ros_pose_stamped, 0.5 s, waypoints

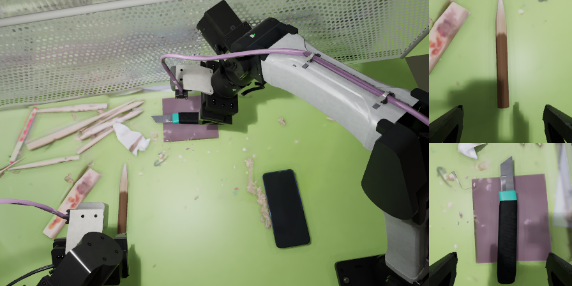R 391 6 102, 3 45 -89, 99 -14 -4, 72. L 146 224 114, 47 -5 -88, -13 -99 -1, 65. Camera 115 24 708, 29 -5 -95, -15 -99 0
right_pose: {position: {x: 0.3906, y: 0.0063, z: 0.1016}, orientation: {x: -0.737, y: -0.634, z: -0.165, w: 0.167}}
right_gripper: {position: 0.0721}
left_pose: {position: {x: 0.1458, y: 0.2238, z: 0.1136}, orientation: {x: 0.968, y: -0.064, z: 0.243, w: 0.012}}
left_gripper: {position: 0.0651}

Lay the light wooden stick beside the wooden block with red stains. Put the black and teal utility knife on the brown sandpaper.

right_pose: {position: {x: 0.3947, y: 0.0055, z: 0.1237}, orientation: {x: -0.733, y: -0.632, z: -0.185, w: 0.170}}
right_gripper: {position: 0.0733}
left_pose: {position: {x: 0.1483, y: 0.2239, z: 0.1219}, orientation: {x: 0.965, y: -0.056, z: 0.257, w: 0.012}}
left_gripper: {position: 0.0648}
